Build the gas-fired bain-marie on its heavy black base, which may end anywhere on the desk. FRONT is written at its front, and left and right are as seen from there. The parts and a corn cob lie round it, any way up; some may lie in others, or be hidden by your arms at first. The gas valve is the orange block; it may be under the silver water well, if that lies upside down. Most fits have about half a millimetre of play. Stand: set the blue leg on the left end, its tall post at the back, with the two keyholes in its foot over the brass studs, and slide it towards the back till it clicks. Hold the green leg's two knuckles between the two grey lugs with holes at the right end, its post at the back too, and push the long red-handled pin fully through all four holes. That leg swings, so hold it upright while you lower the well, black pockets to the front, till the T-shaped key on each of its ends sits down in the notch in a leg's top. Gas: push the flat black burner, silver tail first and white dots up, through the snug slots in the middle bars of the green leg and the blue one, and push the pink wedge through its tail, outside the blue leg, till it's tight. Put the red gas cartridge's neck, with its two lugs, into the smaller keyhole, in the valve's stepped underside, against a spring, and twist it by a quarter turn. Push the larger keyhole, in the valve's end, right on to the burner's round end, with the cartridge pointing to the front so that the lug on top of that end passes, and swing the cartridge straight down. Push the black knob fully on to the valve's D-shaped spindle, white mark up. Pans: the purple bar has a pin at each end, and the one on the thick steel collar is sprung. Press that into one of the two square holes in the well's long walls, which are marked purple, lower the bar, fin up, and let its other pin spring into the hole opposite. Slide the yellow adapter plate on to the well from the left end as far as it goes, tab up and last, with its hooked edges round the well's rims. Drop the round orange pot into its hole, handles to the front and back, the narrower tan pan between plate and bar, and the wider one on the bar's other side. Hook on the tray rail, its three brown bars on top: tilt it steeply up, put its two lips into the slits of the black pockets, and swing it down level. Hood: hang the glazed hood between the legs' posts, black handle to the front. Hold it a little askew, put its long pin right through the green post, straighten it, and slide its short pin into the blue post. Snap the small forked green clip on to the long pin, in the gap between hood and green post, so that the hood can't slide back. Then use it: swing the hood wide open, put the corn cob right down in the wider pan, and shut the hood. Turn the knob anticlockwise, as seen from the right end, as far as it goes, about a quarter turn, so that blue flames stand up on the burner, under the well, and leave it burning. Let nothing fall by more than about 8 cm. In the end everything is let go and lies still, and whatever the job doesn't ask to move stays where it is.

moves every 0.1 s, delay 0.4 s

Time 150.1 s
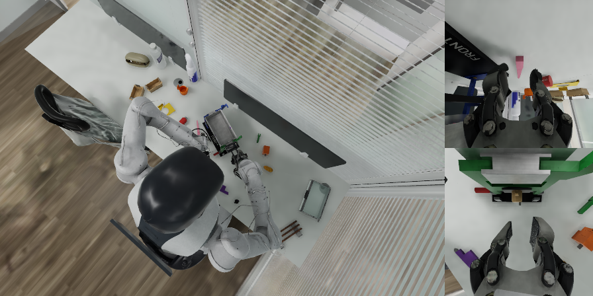C578 R519802311478582552589494546032e551759202 L462818341492592539402499482035e403725347

R498502498
R498502498
R497502497
R498503497
R498503497
R498503498
R498503498
R498503497
R497502497
R497502498
R497502498
R498503497
R498503497
R497503498
R498503498
R498503497
R498502497
R497502498 L500508503
R497502498 L499515506
R498502497 L497513504
R498503497 L498511502e513492504
R497503498 L499511503e516489505
R497502498 L499509508
R498502498 L500508506
R498502497 L500506503
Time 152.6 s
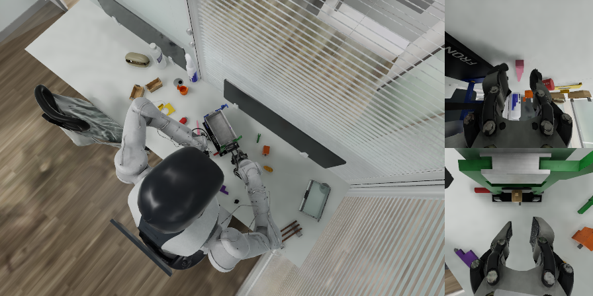C578 R519802311478582552589494546032e551758202 L461823342492592538402499481035e404725347

R498502497 L500506502e510495502
R497503498 L500507502e512493502
R497503498 L501505504
R498502497 L500505504
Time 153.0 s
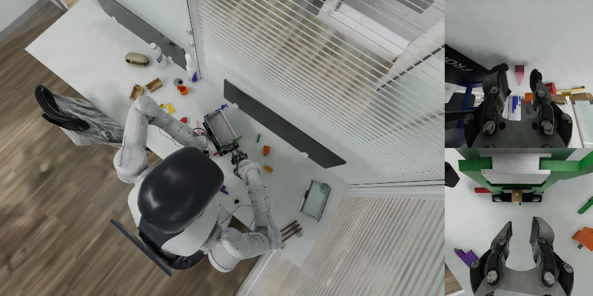C578 R519802311478582552589494546032e551759202 L461826344492592539402499482035e407723348

R498502497 L500504502
R498503498 L500502500500500500465
R498503498 L500501499500500500465e505498501
R498502497 L500501499500500500478e505498501
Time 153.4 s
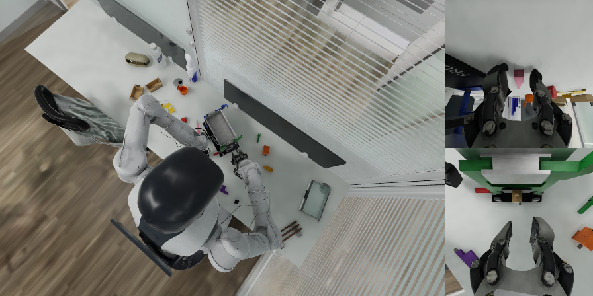C578 R519802311478582552589494546032e551759202 L461828345492592539402499482035e410721348

R498502497 L501501499500500500484
R497503498 L500501499500500500484
R497503498 L500501499500500500484
R498502497
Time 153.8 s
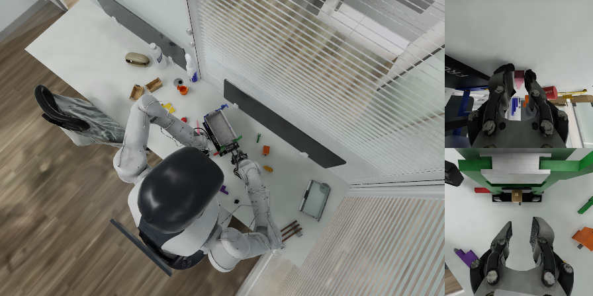C578 R519803311478582552589494546032e551758201 L461828345492592539402499482016e410721348

R498502497
R497502498
R497503498
R498503497
R498502497
R497502498
R497502498
R498502498
R498503497
R498502497
R497502498
R497502498
R498503497
R498503497
R498502498
R498502498
R497502498
R497502497
R498502497
R498503498
R498503498
R498503497
R498502497
R497502498
R495506484497495499500 L500490500
R494509470496491499500 L500479500
R493513454495488498500 L500477504500507500490
R492515447494486497500 L499480507500514499490
R491513455495488498500 L494485510500521500490
R492510465496491499500 L491487512500527500490e480467504
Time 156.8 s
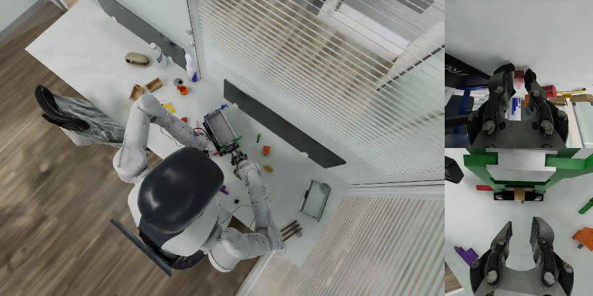C578 R518803307476583550586494551032e552757198 L460825345491592539402498482016e408718349

R493509471497492500500 L490490511500524500490e486464503
R494508474497493500500 L490490511501520501490
R494510467496491499500 L494492509501516500490
R492511460496489498500 L495494507500513500490
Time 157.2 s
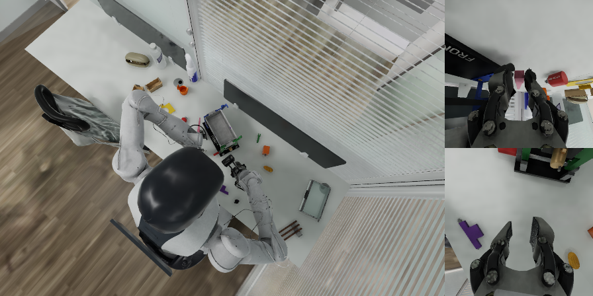C578 R515807290472587541576494564032e555752188 L460819348505592539401500514016e402710350

R493510465496491499500 L494493508500517500490e500471499
R494507474497494500500 L493491511500521500490e499465498
R495508471497492499500 L492491511501518501490
R493510463496490498500 L495493509501513501490
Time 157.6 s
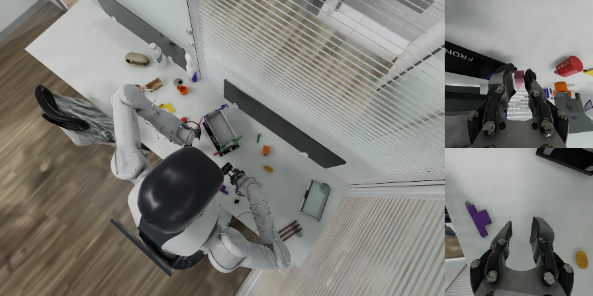C578 R514810278470589534568495573032e556748182 L457816351515592537408499539016e398699350

R492511456495489498500 L495493508500516500490
R490511453494487499500 L494491510500520500490
R492510462495490499500 L492490514501522500490
R494507472497493500500 L493490515501523500490
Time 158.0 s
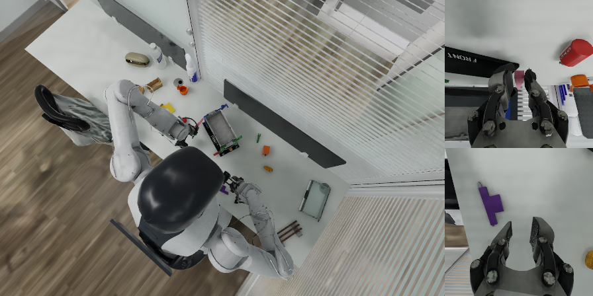C578 R512813267468591528559496580032e558743176 L455813354524592532421499561016e397688349

R495504483498496501500 L493493513501516501490
R497502491 L495494511501510501490
R497501496 L498497505501506500490
R497501496 L500499504
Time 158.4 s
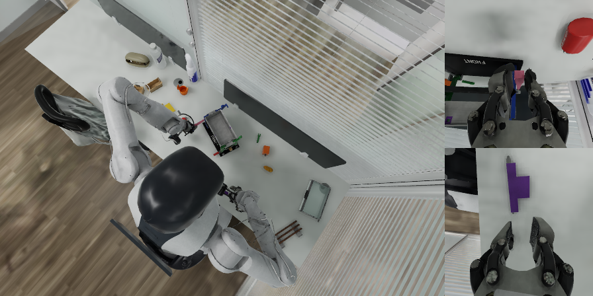C578 R510816254467592520547498588032e558738170 L453810356533592521446501584016e396681347

R497501496
R497501496 L502499501
R497501496 L502499501
R498501497
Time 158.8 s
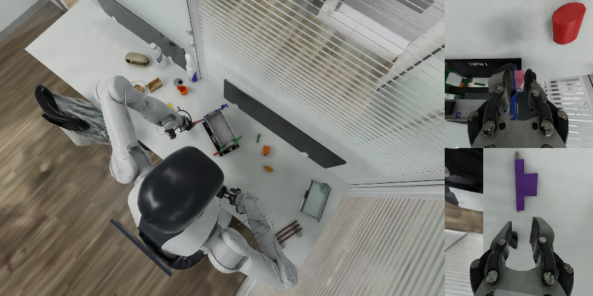C578 R510817253467593519547499588032e558737169 L451809359534592519454499589016e396677346

R499501498
hold
hold
hold
hold
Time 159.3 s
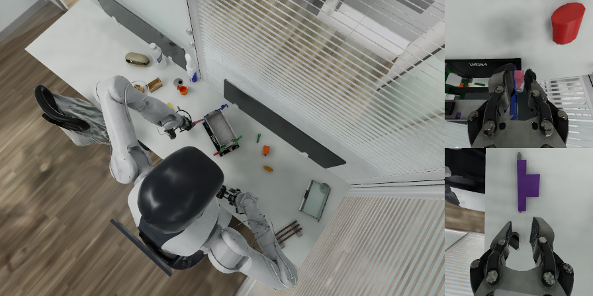C578 R509817252466592518546500589032e558737169 L451809359534592519454499589016e397677346

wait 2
L502500500500499500490
L505500501
L503500501
L502501500500499500490
L503501500e509499501
L503501500e510498501
hold
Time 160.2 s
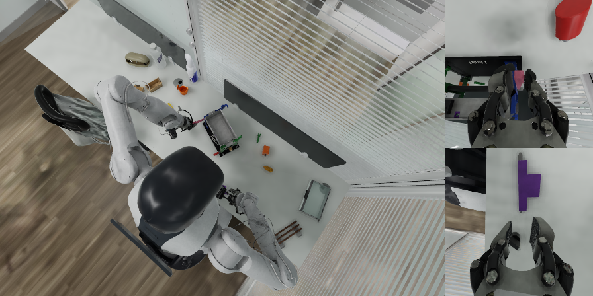C578 R509817252466592518546500589032e558737169 L453808359535592519454499589016e398677347

L498502500
L498501500
L498501499
hold
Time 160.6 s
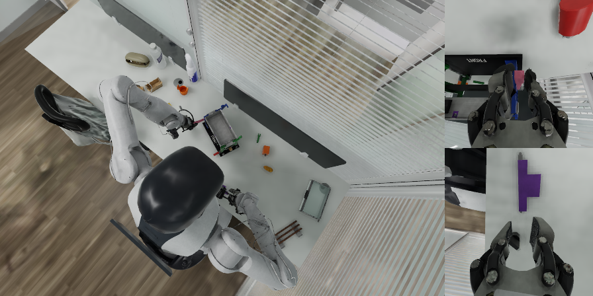C578 R509817252466592518546500589032e558737169 L455808360535592520453499588016e400677347

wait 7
L500501500
L500502500
hold
hold
L501500502
L501500502
hold
hold
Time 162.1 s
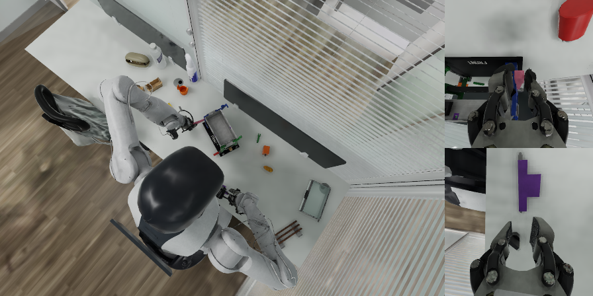C578 R509817252466592518546500589032e558737169 L454809359535592519453500588016e400677347

hold
hold
L501499500
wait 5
L502499501
L504499502
L504500502
L504501503
L504501502
L504500502
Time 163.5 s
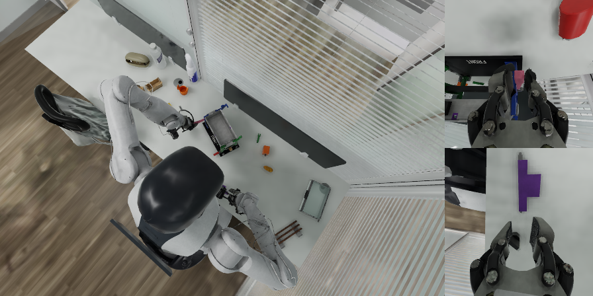C578 R509817252466592518546500589032e558737169 L455809360535592519453499588016e400677347

L505500503
L506500503
L505500502
L502500501
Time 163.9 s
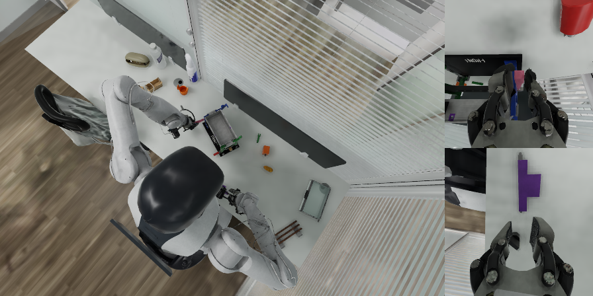C578 R509817252466592518546500589032e558737169 L456809361534592520453499588016e402677347

hold
hold
hold
L503500501
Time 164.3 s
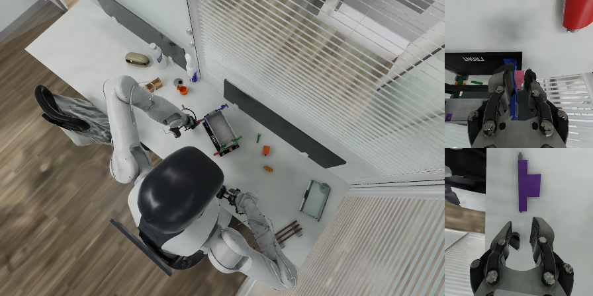C578 R509817252466592518546500589032e558737169 L458809361535592520453499588016e402678347

L505499501500500499490
L506498501
L507499502
L507499503
L507499503
L507499503
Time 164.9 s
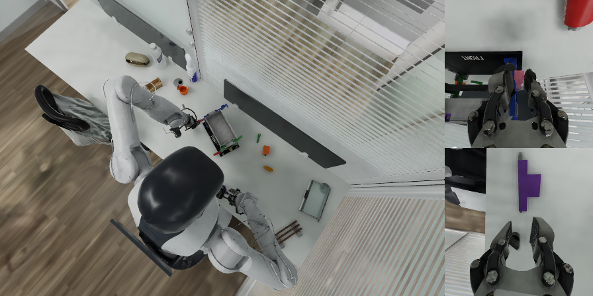C578 R509817252466592518546500589032e558737169 L459809362535592519452500588016e403678348

L507499503
L506500503
L506500503
L507500503
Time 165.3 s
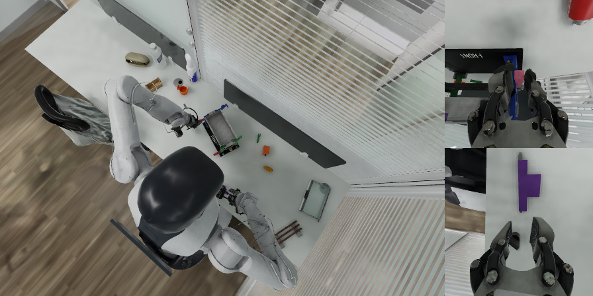C578 R509817252466592518546500589032e558737169 L461808363535592519452500588016e404678348

L506500503
L506500503
L506499503
L506499503
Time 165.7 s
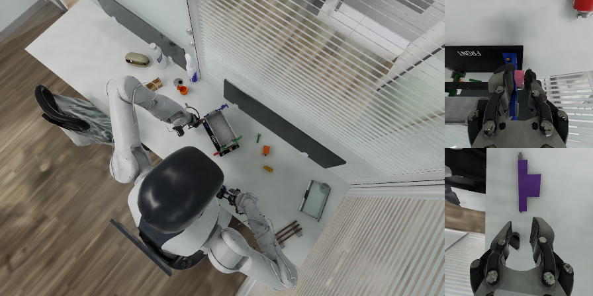C578 R509817252466592518546500589032e558737169 L463808364535592519452500588016e405678348

L507500504
L508500504
L500500500
L500500500500500500490
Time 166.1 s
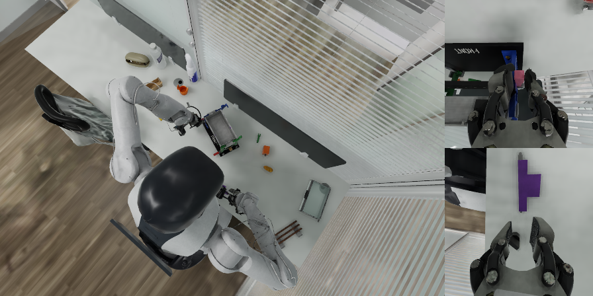C578 R509817252466592518546500589032e558737169 L465808365535592519453500588016e407679348

hold
hold
hold
hold
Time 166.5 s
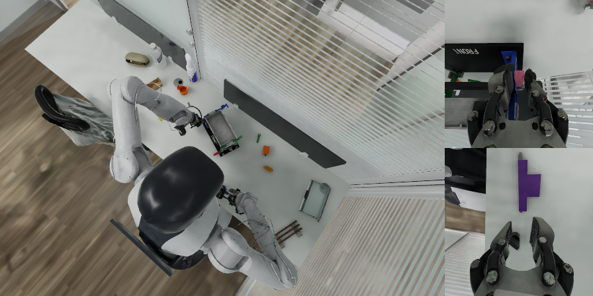C578 R509817252466592518546500589032e558737169 L465809365535592519452500588016e408679348

L501500500500500500514
L501500500500500500509
L501500501500500500507
L500500500
hold
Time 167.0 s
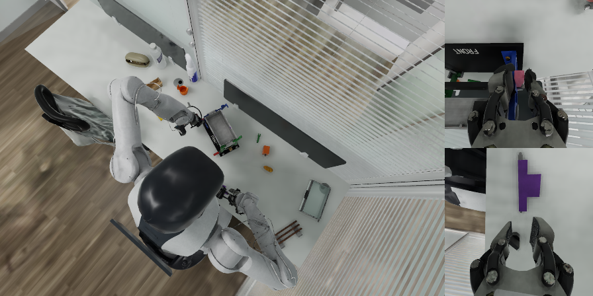C578 R509817252466592518546500589032e558737169 L466809365534592519452500588017e408679348

hold
L497500498
L494500496
L492500496
L493500498
L494500498
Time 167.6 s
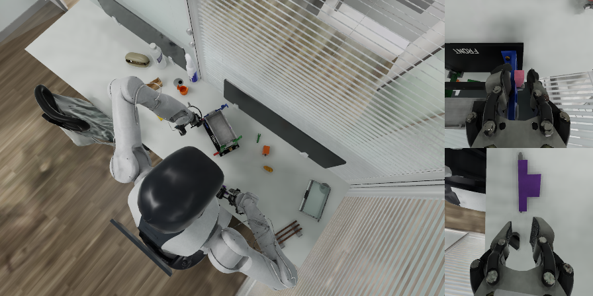C578 R509817252466592518546500589032e558737169 L466809365534592519452500588025e407679348

L494500497
L493501496
L493501497
L494500498
